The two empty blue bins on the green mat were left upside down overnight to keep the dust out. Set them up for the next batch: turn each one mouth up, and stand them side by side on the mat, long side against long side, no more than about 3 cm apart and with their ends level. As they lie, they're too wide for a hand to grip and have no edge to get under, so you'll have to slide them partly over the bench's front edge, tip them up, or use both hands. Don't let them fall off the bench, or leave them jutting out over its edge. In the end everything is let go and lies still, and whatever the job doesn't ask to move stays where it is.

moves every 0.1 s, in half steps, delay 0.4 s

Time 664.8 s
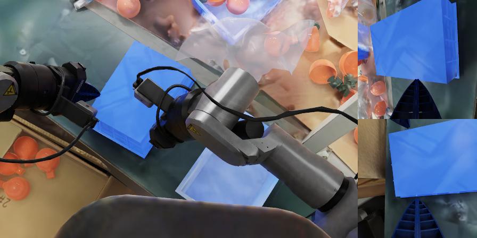C573 R486705305460589521559508580000e565644253 L453704326553581525452553430000e385616259

R503442485511500493500 L522446480502508491500
R508460490498502500500e529436543 L521462485494506501500
R509470496489500507500e531448528 L520470487486504510500
R513484503482502512500 L521480493479504515500
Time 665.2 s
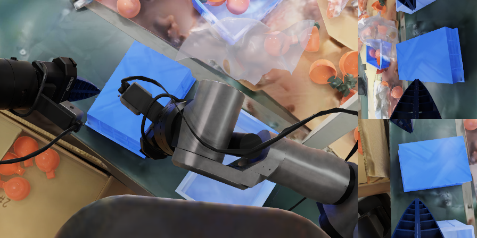C573 R486688300468589532561494579000e568638258 L457688321564573524453562437000e380611254

R509496504477504516500 L519492493476504518500
R509504504476506518500e536476498 L519500495476502520500
R509506502476504518500e538472497 L518502496474502521500
R515510505477502516500 L518504496474504519500
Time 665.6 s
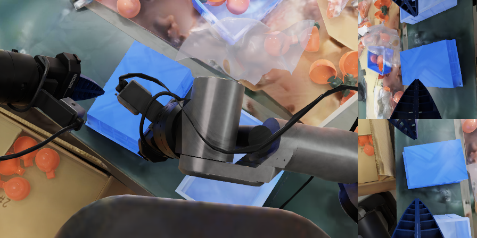C573 R487682297464590526561502579000e572629264 L461683317561578514449552431000e381608258

R511510504476504518500 L518504498474502519500
R510514506474506519500 L518510498474502521500
R508518508474504519500e509500494 L518512500474502521500
R507520513478504513500e502498500 L517514502479500515500
